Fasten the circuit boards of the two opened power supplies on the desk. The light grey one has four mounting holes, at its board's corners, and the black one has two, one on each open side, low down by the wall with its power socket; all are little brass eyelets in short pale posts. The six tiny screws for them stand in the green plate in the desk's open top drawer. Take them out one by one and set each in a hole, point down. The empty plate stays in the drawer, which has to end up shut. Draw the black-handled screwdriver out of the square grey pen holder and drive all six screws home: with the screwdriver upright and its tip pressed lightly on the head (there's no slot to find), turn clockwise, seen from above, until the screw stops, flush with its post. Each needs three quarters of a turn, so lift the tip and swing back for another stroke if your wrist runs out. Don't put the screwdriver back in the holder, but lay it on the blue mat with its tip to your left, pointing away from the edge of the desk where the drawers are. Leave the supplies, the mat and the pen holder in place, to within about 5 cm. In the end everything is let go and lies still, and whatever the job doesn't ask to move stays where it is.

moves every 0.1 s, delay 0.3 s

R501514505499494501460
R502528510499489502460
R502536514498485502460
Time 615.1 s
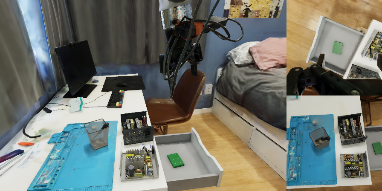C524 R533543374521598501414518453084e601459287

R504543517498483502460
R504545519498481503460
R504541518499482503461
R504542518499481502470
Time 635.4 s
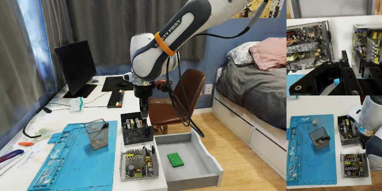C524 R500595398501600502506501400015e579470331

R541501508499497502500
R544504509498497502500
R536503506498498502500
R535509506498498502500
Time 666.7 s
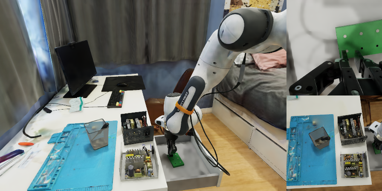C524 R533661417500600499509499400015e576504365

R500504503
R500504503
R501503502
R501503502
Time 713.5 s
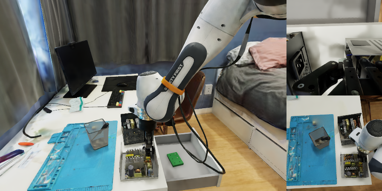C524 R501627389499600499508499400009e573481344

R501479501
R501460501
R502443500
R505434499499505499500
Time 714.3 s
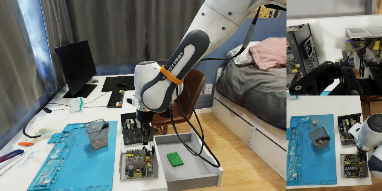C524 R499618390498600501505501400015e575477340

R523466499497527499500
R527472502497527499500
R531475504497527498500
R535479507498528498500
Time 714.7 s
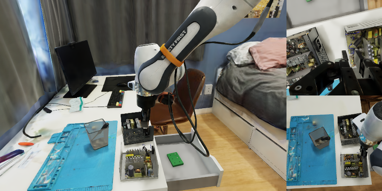C524 R500602391498600501488501401015e579470331

R537482508498528498500
R539487510498528499500
R541490511497528499500
R541494511497528499500
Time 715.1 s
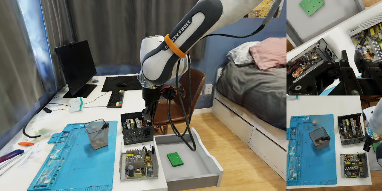C524 R506596396498600502458501409015e582468327

R540496511497528499500
R538498509498528499500
R535499508498528500500
R532501508498528500500
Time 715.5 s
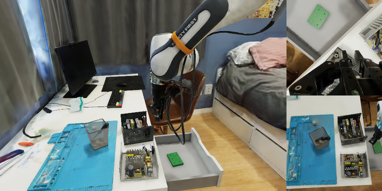C524 R515595401499600502437501422015e585466326

R530503508498528501500
R527506508499528501500
R525510508499528501500
R525518509499525501500
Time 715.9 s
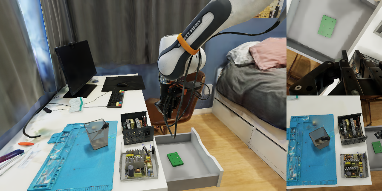C524 R526597407501600501416501446015e587466327

R526526511499521501500
R525535511499514501500
R522542510499508501500
R520545509499504500500
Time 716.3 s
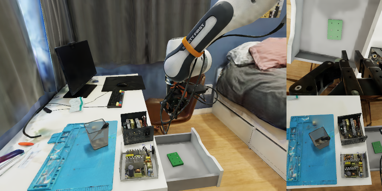C524 R533600410501600501404501470015e587467329

R514534506
R510535504
R506536504
R505541504
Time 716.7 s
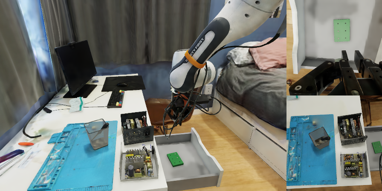C524 R539612414500600501402501479015e587471336

R504533504
R502536504
R500539505
R499541504
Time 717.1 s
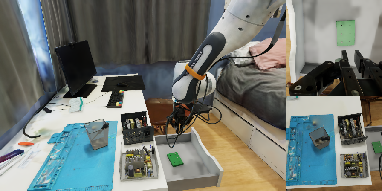C524 R541622414500600501402501480015e585475342

R499535504
R499532504
R499527505
R499523506
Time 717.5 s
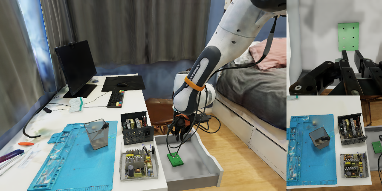C524 R542635414500600500402500480015e583482350

R499520505
R500516505
R500513505
R500511505
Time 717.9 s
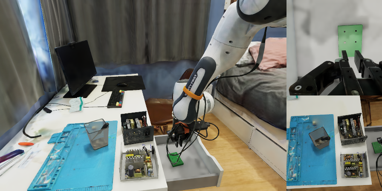C524 R542644413500600500402500480015e580488354

R500509504
R500509504
R500509504
R500506504
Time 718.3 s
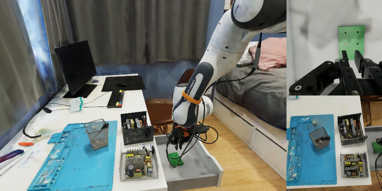C524 R542648414500600500402500480015e579491357

R500504504
R500501504
R501499504
R501499503
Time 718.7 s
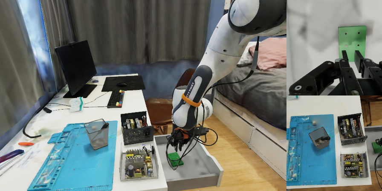C524 R542651414500600500402500480015e578493358

R501499503
R501499502
hold
hold
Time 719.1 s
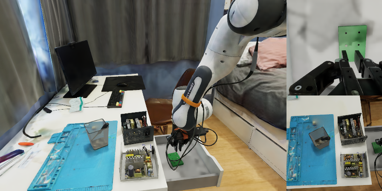C524 R542651414500600500402500480015e578493358

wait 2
R500510500
R500519501
R499522501
R499524502
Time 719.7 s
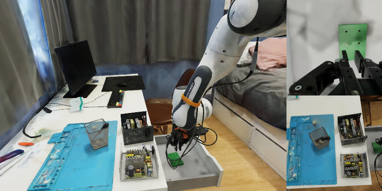C524 R542651415500600501402500480015e578494358

R497521503
R497518504
R497515504
R497511503
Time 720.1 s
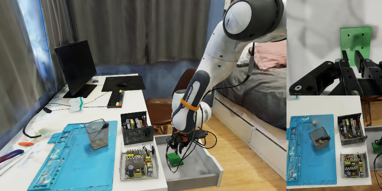C524 R542657414501600499402501480015e577497361

R497509503
R497508503500500502500
R497507503
R498506502
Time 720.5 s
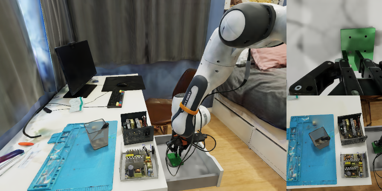C524 R542661414501600499402501480015e576501362

R498505502
R498504502
R498503502
R498502502
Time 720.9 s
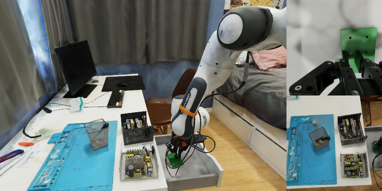C524 R542663415502600499402501480015e575503363

R498501502
R498501501
R498501501
hold
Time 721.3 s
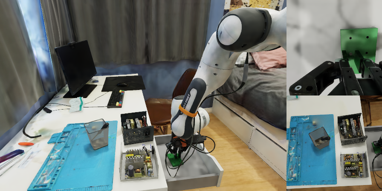C524 R542664415501600498402501480015e575503364

hold
hold
hold
hold
hold
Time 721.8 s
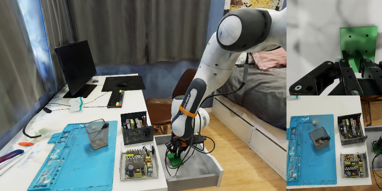C524 R542664415500600499402500480015e575504364

R500501498500499500486
R500501498500499500486
R500501498500499500488
R500501498
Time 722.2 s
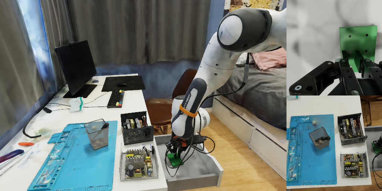C524 R541664416500600499402500481014e576504364

R500501498
R500501498
R500501498
R500501498
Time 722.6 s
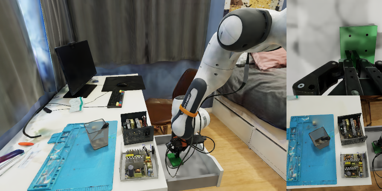C524 R541664416500600499402500480004e576504364

R501501498
R500501498
R501500497
R501499496
R502496496
R502493496
R502482496
R501471496
R501449498
R502429499
R505414498
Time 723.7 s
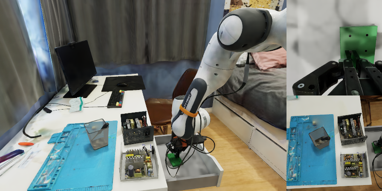C524 R541663415499600499402499479004e576503364

R508429495
R510428492498500497497
R510428489498500498497
R509421489498501498497
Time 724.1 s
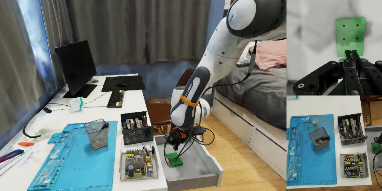C524 R539649418498600501402498479004e579494359

R508415490
R507411490
R498412491
R490415492
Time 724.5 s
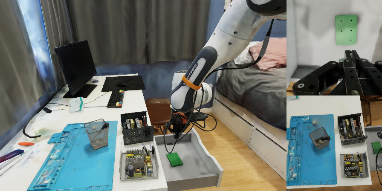C524 R539631418498600501402498479004e584482350

R474427494
R460438498
R454457501
R451472503498502498497
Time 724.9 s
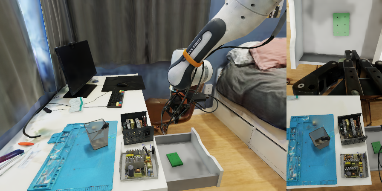C524 R537610419499600501402499479004e587472339

R452483505498503498497
R467491505497504498497
R467496507498504497497
R465498509498504497497
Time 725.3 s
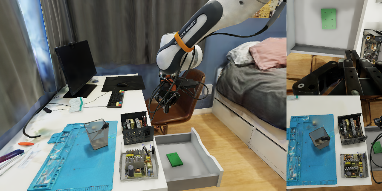C524 R523595419498600501403498476004e585470334

R458498510499504497497
R467497507499503497497
R465497508499503496497
R464497509499503496497
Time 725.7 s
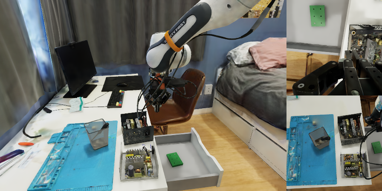C524 R512595420497600500403497477004e581474338

R457496511500504496497
R467496509500504496497
R465498509500504496497
R464499510500503496497
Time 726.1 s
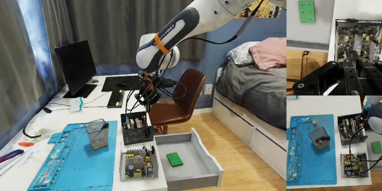C524 R501596422497600499403497476004e576479343

R462499511500503496497
R468498509500503496497
R476504508500504496497
R483508507501504496497
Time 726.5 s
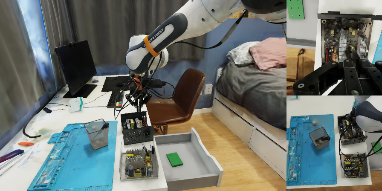C524 R490597424497600499403497477004e571484347

R489509507501504496497
R491508506501503496497
R493505505501503496497
R493502505502503496497
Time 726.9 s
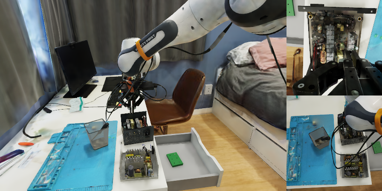C524 R482600425496600498403496477004e567490350

R494501505502503496497
R494500504502503496497
R495500504502503496497
R495499504502504496497
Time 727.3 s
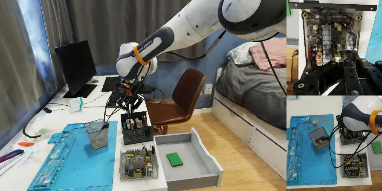C524 R480605426497600497403496477004e565494352

R497497504502504496497
R498494504502503496497
R499493504502503496497
R500491503502503496497
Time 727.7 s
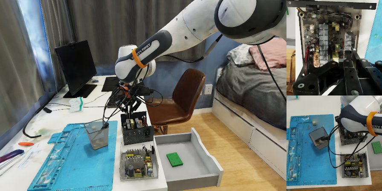C524 R478607426497600497403496477004e563496353

R501491503502503496497
R501491502502503496497
R501492501502502496497
R501494500501502497497
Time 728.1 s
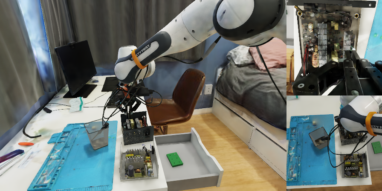C524 R478608426497600497403496477004e563497353

R502497499
R502498500
R503500500
R502500500
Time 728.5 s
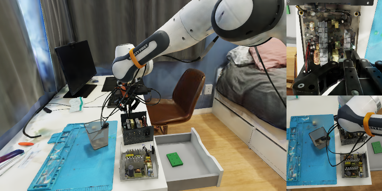C524 R477606427500600499402500479004e562497352

hold
hold
hold
hold
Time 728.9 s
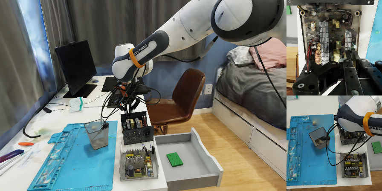C524 R478606427501600499402500480004e561497352

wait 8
R497502484500499502497
R494504470500499503497
R494504473500499503497
R494505468500500505497
R493507465501501506497
R495506473501501505497
R497515479500501504497
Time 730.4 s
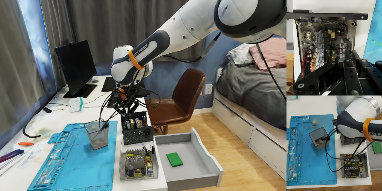C524 R476607421500600498402499478004e562495350

R498521487500502503497
R497520493501502503497
R496522498501502503497
R495523502501502503497
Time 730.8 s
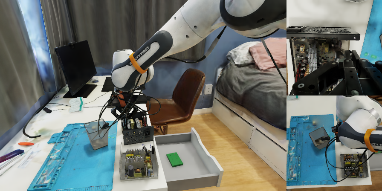C524 R475610412497600498403497477004e563492348

R494524504501502502497
R494523506501502502497
R493519506502502502497
R492516507502502502497
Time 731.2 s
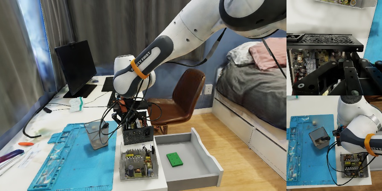C524 R476616409497600497403496477004e562492349

R492514507502502502497
R493514507502502502497
R493513508502501502497
R493513508
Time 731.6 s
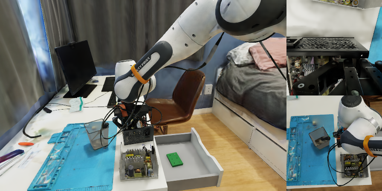C524 R476620409496600497403495477004e562494350

R493513508
R493510508
R493508509503501501497
R492507509503501501497
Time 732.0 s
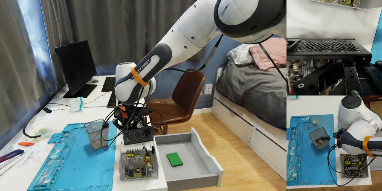C524 R476622409496600496403495478004e561495350

R492506509503501501497
R492506509502501501497
R492505509502501501497
R493505508
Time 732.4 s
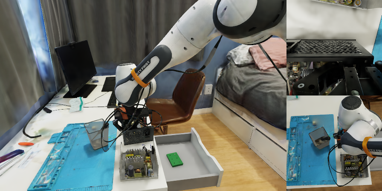C524 R476623409496600496403495478004e561496350

R494504506
R496503503
R498501502
hold
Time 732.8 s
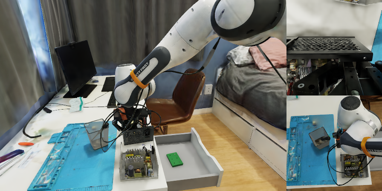C524 R475624410495600498403495478004e560497351

hold
R502499499
R502499498
R502499498
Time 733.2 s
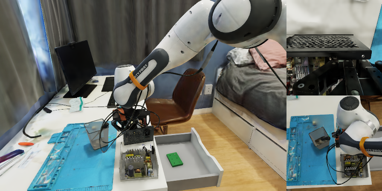C524 R474625411495600498403495478004e559498351

R502499498
R502499498
R502499498
R502499498
R502499498
R502499498
R502499498
R502499498
R502499499
R501498499
R501498500
R501498500
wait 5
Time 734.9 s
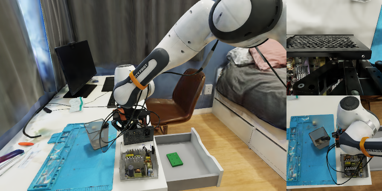C524 R474625411495600498403495478004e559498351

R501501500
R502503499
R502504499
R501504500
R500504501
R499504501
R499504501
R499504501
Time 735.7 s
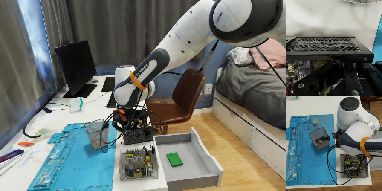C524 R475625410496600498403495478004e559498351

R499504501
R499504501
R499504501
R499504501
R499504501
R499504501
R499504501
R499503501
R500502500
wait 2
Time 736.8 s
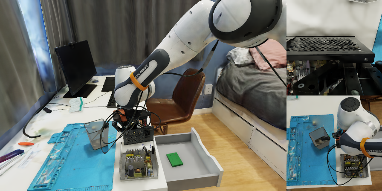C524 R474626410495600498403495478004e559498351

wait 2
R500499500
R500499500500500500514
R500499500500500500511
R500497500500500500510
R500495501
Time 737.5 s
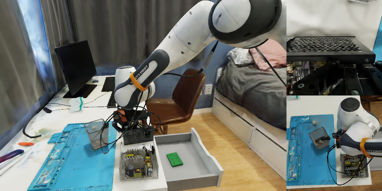C524 R474626410495600498403495478004e559498351

R499485502
R499477502
R499459502
R499442501
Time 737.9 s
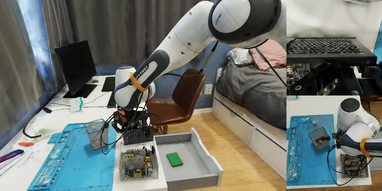C524 R475627410495600498403495478015e559498351

R502428498
R505420496
R521423497
R536430498498500499500
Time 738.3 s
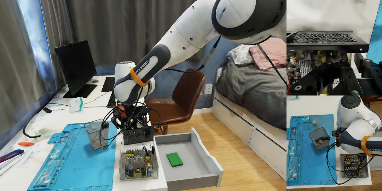C524 R474622412495600500403495478015e560496350

R548451498
R554469497497498499500
R554483495497498499500
R539489492497498499500
